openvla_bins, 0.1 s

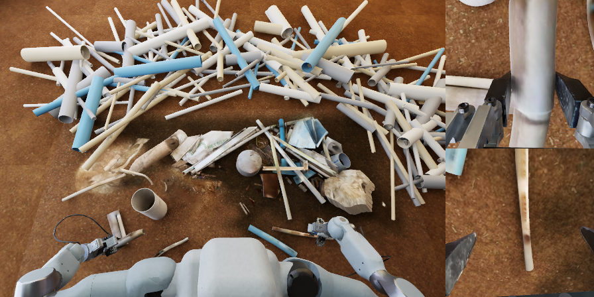R 521 479 1333, -1 40 92, 16 -90 40, 100. L -553 513 1281, 32 18 93, 49 81 -33, 39. Camera 1567, 1 -41 -91

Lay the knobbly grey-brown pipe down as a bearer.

128 128 128 128 128 128 254 139 127 124 127 130 135 0
